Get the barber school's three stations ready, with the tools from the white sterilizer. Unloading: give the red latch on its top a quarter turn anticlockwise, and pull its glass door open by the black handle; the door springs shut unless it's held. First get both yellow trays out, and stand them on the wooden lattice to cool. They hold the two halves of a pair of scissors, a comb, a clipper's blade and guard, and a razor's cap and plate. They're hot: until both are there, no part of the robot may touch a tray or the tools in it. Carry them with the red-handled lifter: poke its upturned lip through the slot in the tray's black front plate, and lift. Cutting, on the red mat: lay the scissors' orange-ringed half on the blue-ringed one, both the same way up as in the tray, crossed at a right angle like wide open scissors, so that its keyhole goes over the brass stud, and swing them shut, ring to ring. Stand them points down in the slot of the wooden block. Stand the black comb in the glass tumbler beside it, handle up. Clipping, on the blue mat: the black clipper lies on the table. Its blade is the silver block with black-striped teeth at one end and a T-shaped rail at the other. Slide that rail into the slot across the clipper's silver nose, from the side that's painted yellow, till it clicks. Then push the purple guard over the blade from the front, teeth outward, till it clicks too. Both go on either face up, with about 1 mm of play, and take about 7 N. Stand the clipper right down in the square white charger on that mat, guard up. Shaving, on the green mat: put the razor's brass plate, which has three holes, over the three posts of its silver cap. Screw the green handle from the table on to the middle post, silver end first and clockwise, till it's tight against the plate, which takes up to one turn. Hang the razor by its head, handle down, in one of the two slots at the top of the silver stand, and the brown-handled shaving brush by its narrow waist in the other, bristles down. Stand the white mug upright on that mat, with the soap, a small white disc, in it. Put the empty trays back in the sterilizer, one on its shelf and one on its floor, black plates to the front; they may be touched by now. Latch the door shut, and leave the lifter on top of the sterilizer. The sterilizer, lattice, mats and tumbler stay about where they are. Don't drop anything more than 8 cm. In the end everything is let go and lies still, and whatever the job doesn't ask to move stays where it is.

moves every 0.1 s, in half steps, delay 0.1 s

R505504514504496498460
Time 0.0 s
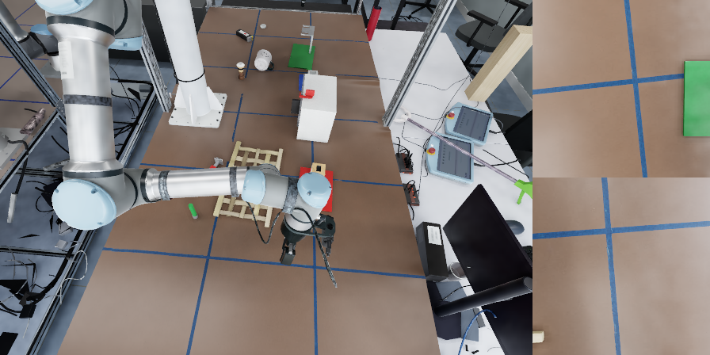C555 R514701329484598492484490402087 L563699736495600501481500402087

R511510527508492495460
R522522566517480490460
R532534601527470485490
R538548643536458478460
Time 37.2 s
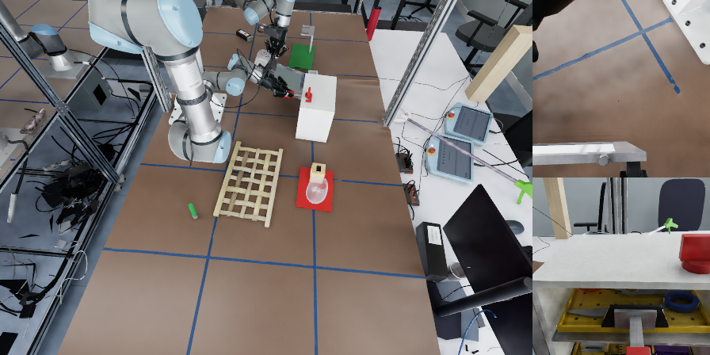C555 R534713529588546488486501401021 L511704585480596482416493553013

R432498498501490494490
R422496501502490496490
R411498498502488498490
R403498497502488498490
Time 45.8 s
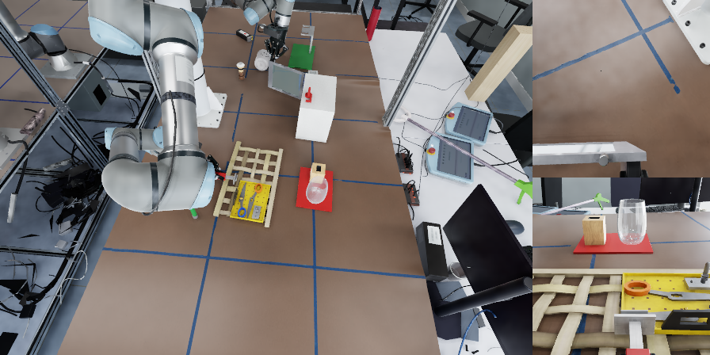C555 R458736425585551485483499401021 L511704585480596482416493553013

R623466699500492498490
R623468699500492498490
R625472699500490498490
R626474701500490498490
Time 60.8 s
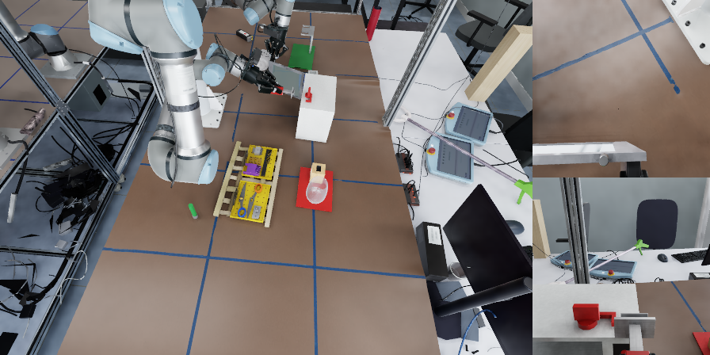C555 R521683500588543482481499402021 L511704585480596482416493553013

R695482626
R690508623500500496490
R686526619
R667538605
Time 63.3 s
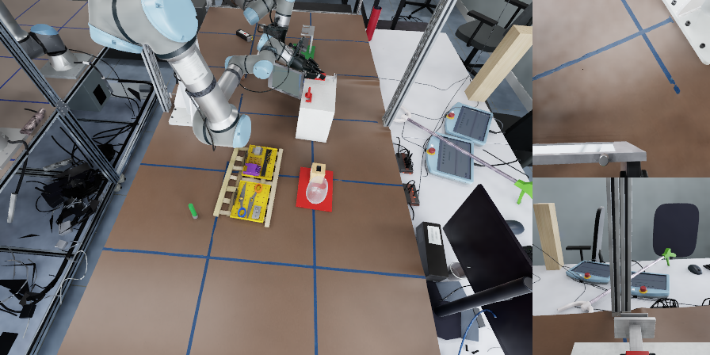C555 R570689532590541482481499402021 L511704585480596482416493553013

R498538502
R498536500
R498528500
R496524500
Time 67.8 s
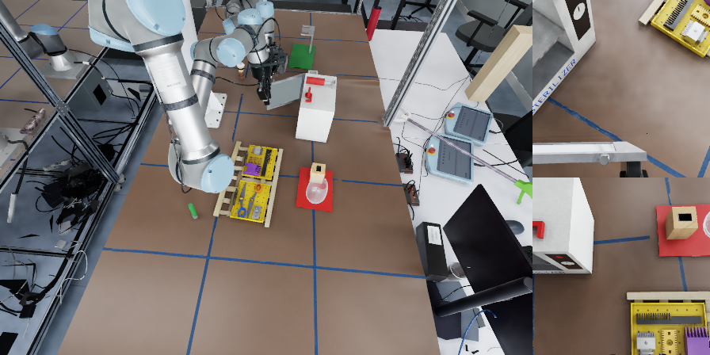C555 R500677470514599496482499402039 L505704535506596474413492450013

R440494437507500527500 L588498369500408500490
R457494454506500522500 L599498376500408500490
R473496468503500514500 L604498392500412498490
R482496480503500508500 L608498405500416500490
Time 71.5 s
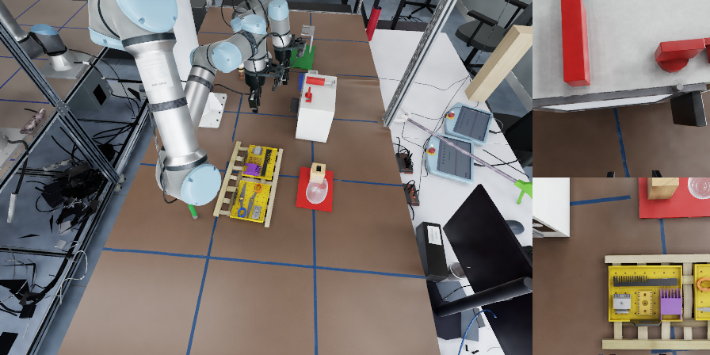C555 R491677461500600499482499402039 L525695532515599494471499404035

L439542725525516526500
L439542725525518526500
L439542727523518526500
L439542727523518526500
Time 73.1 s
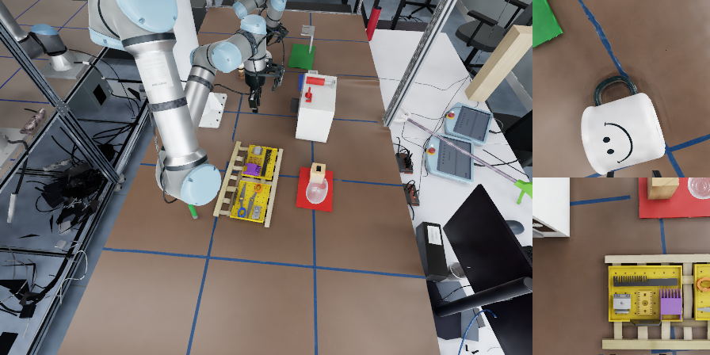C555 R491677461500600499482499402039 L497716643474591531442511419035

L437538725515514531500
L439538725515514533500
L437538725515514533500
L439538725515514533500
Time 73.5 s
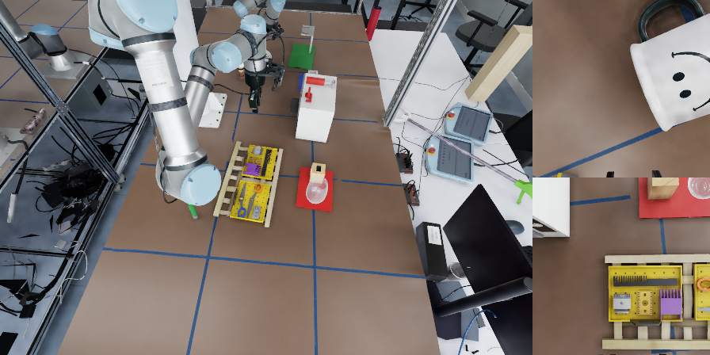C555 R491677461500600499482499402039 L491720666466586538437509423035

L439538721513514533500
L440536715513512531500
L448532690511510529500
L454528667510510525500
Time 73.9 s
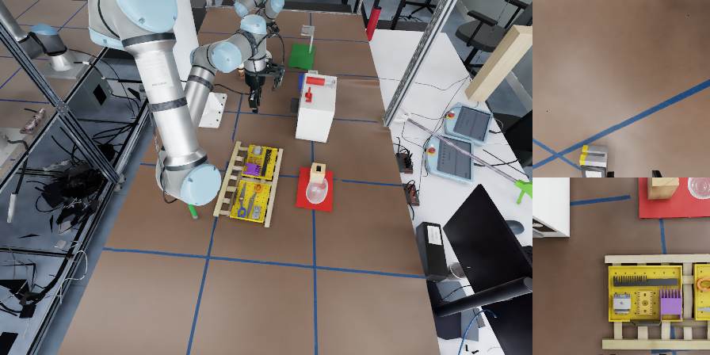C555 R491677461500600499482499402039 L484725692458579545432505427035

L463522634508508519500
L470518607505506516500
L477512578505504512500
L483508556503502510500
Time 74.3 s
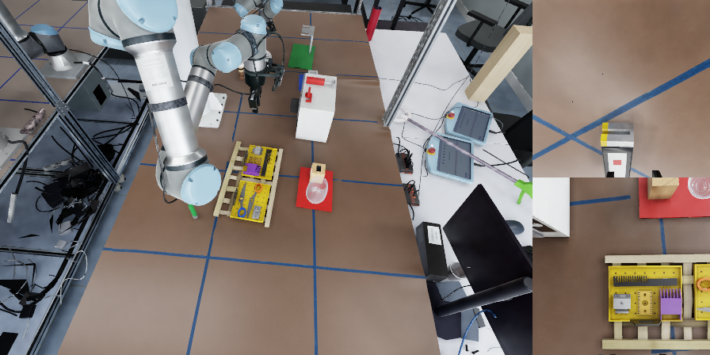C555 R491677461500600499482499402039 L479728711453573550429501430035

L488506539503502506500
L491504527
L492502519
L493500513
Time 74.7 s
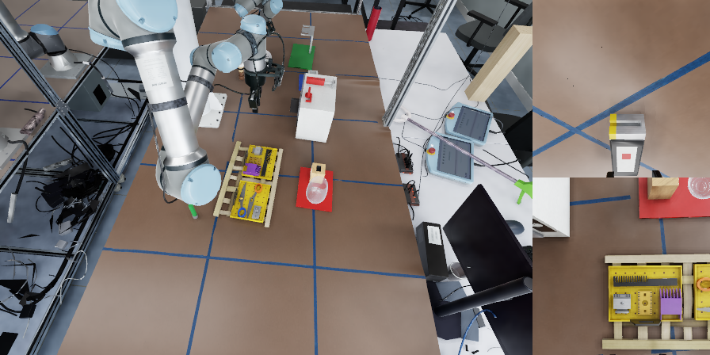C555 R491677461500600499482499402039 L478729715451571550428500430035

L495500509
L496500504
L496500504
L496500502
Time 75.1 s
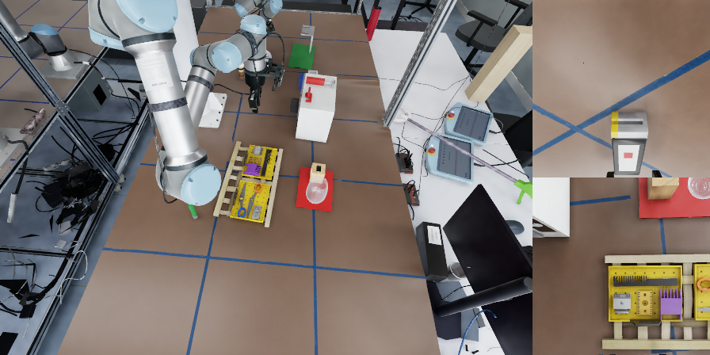C555 R491677461500600499482499402039 L478729716451571551428500430035

L496500502
L496500502
L496500502
L496500502
L496500502
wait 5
L496510504500500500523
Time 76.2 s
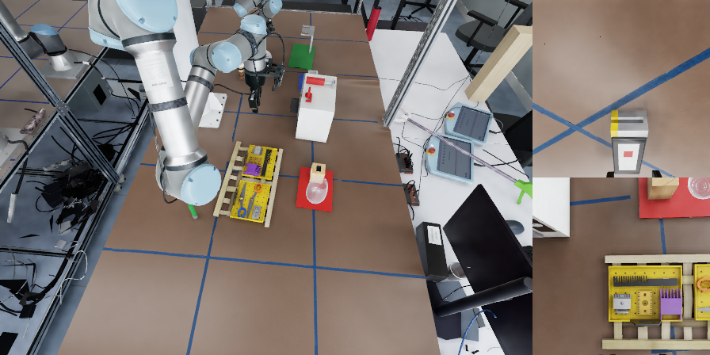C555 R491677461500600499482499402039 L477729716451571551428500431035

L493522509500500500523
L480550522500500500523
L471574535500500500522
L464584542500500500508
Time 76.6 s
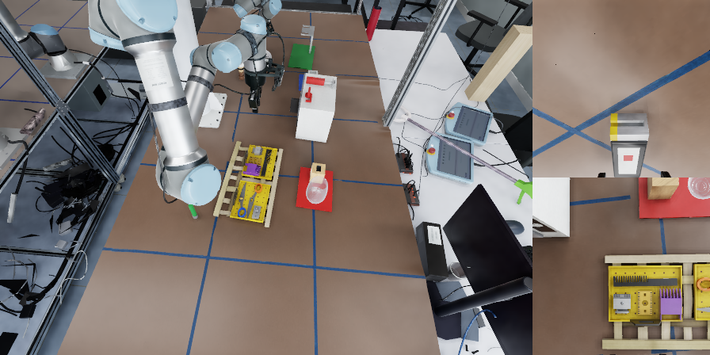C555 R491677461500600499482499402039 L476731717451571551428500431054

L460584546
L464572542
L467558537
L475542529
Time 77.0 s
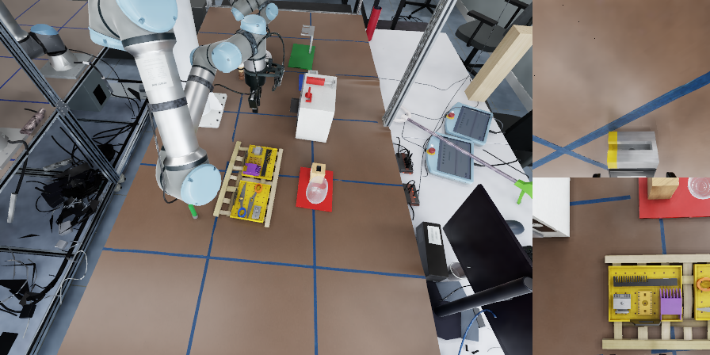C555 R491677461500600499482499402039 L472742722451571551428500431058

L482530522
L487522515
L491516511
L493510507
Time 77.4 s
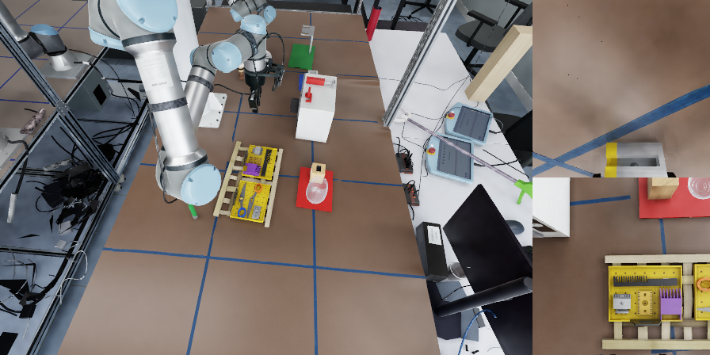C555 R491677461500600499482499402039 L470745724451571551428500431058

L496506504
L496504502
hold
hold
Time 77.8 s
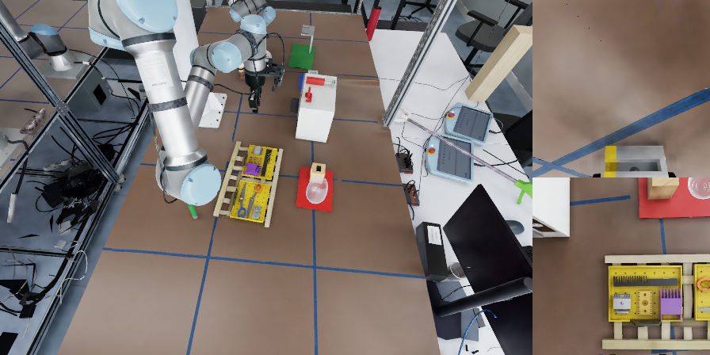C555 R491677461500600499482499402039 L469746725451571551428500431058

hold
hold
L500500502500500500460
L500500502500500500460
L500498502500500500460
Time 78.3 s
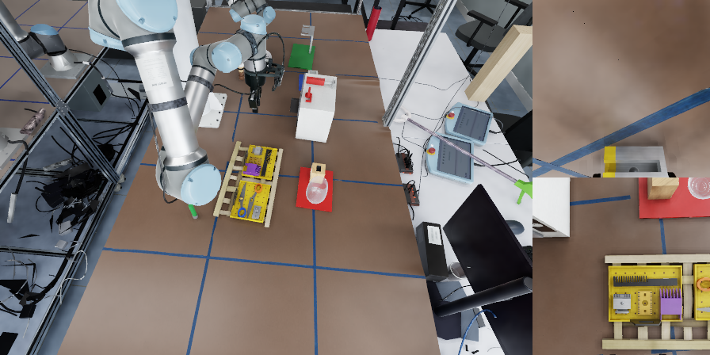C555 R491677461500600499482499402039 L469746725451571551428500431058

L502498500
L502498500500500500460
L502498500500500500460
L502500500500500500460
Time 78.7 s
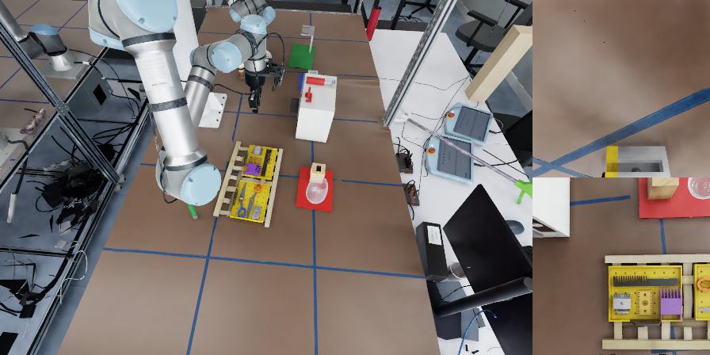C555 R491677461500600499482499402039 L469746725451571551428500431043

R500506500500490502515 L502484500
R500512500500478502515 L502470498
R502528502500446502515 L504444480492502501490
R502544502500418500515 L506422461486504501490
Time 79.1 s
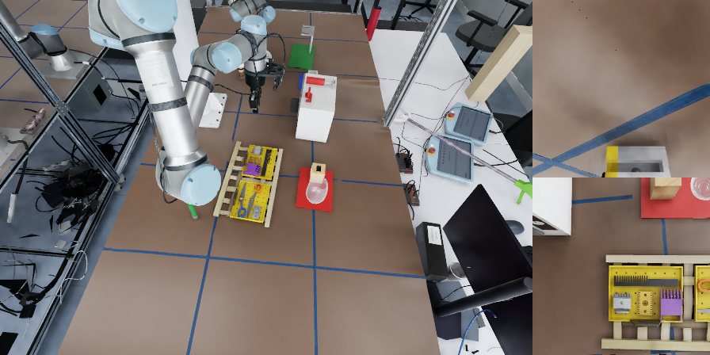C555 R491677461500600499485499401044 L469745725451571551428500431043

R502560504500386500505 L515418420470508501490
R505572506500364500500 L519418384456510502490
R505580506500350500500 L526420347442514501490
R507584507500340500500 L529422322432516500490
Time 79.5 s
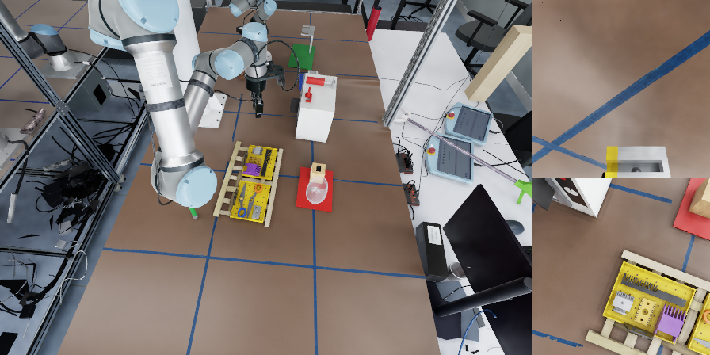C555 R492683461500600500527499404054 L470736717452576544426492433043

R507586507500336500500 L534422304426520499490
R507588507500334500500 L535420296421522497490
R505588506500334500500 L536420290421524493490
R505588506500334500500 L538418285421526489490
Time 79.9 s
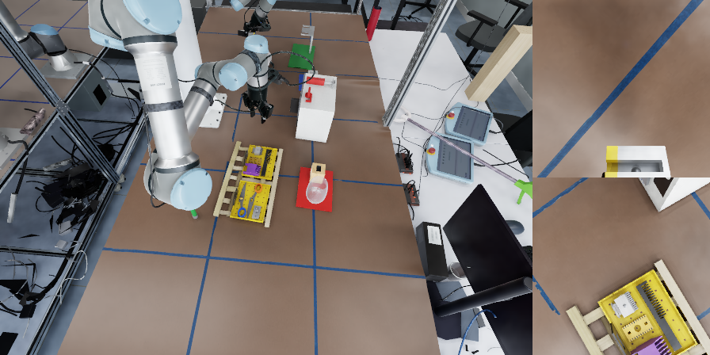C555 R493695463501600500586500449054 L474726692455587520421472446043

R505588506500334500500 L538418283420526485490
R505588506500334500500 L538416283420526483490
R505588506500334500500 L538416283422526479490
R505588506500332500500 L538416285423526477490
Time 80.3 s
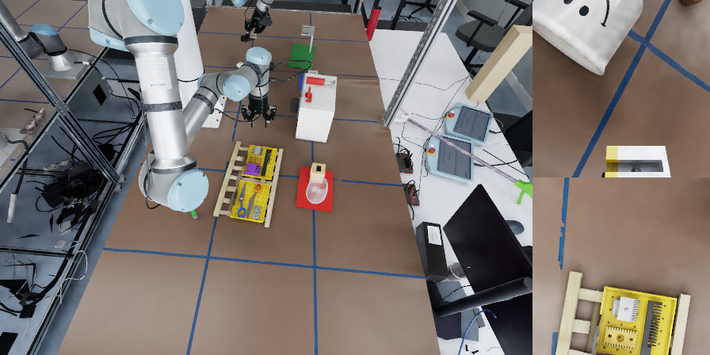C555 R493704463500600500600499507054 L478718670460592498415462463043

R505588506500336500500 L536414286425526473490
R505586506500338500500 L536414286427526471490
R505576506498356500500 L536414286427526467490
R505568506498372500500 L534416286428526465490
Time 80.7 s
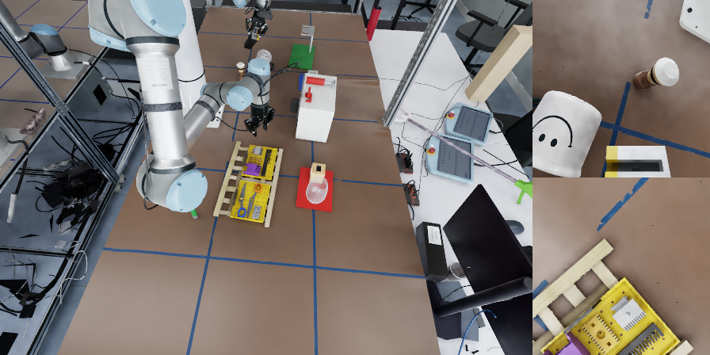C555 R494714464500600501572499569054 L483708644469591473408464484043

R502554504500400500500 L534416286430524460490
R502544504500420500500 L534414286432522456490
R502532504500442500500 L536414286433520454490
R500524502500458500500 L536414286433520452490
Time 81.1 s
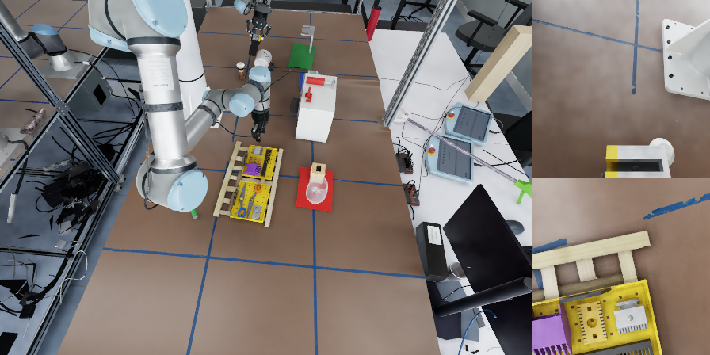C555 R494721464500600500534500594054 L487699619479584451403477503043

R500516500500470500500 L536412286437518448490
R500512500500480500500 L536412288439516446490
R498508500500488500500 L536412288440512443490
R498506500500492500500 L536412288440510441490
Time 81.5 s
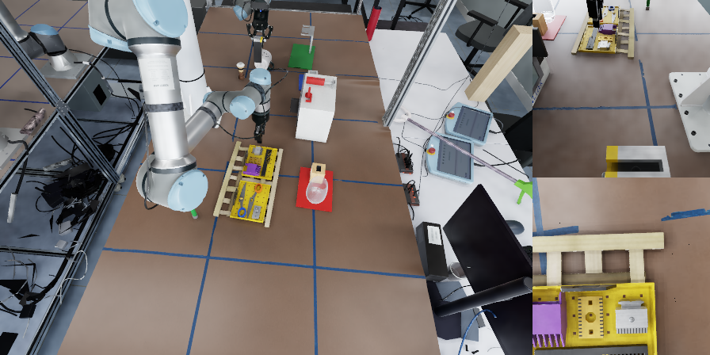C555 R495723464500600501521499598054 L492689593491572431401500514043

L535414294444508441490
L533416302446506443490
L528426327453504448490
L524434349459504454490
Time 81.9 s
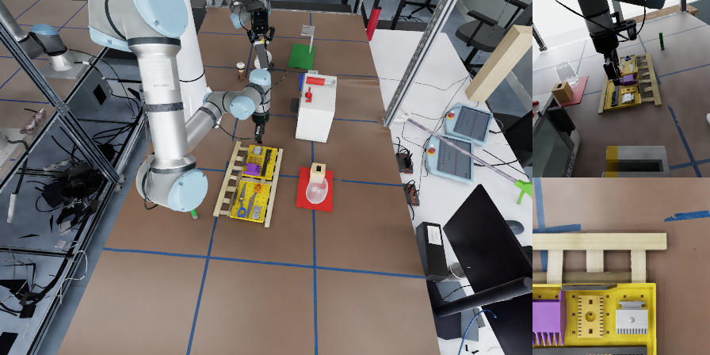C555 R495723464500600501518499598054 L496679569503555416405527514043

L519448382468502463490
L515458406475502470490
L511470431482500480490
L507478449487500485490
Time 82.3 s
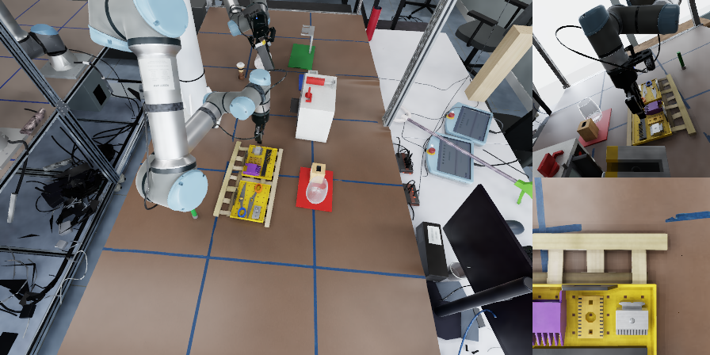C555 R494724464500600501518499598054 L499673553510541409411545510043

L505484465491500491490
L504488476493500493490
L502490484496500496490
L501494490
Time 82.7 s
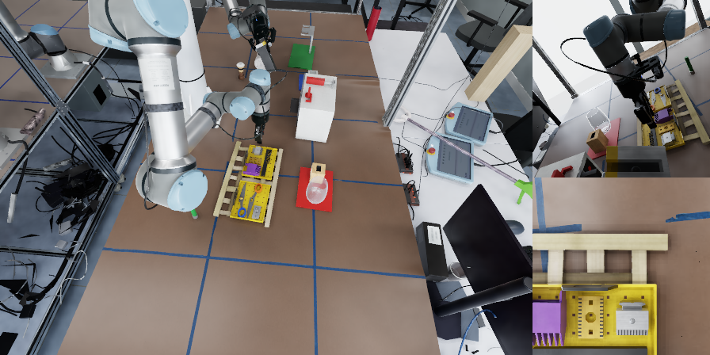C555 R494724464500600501518499598054 L500671549512537408413549508043

L499494494
L500496496
L500496496
L500496496
L500496496
L500498498
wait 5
R498512500
R494524501
R488556501
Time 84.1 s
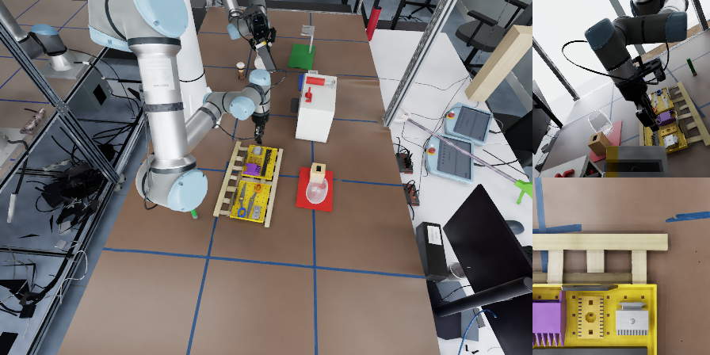C555 R494724464500600501518499598054 L500670548512536407414550508043

R482584502
R482596502
R484600502
R488588501
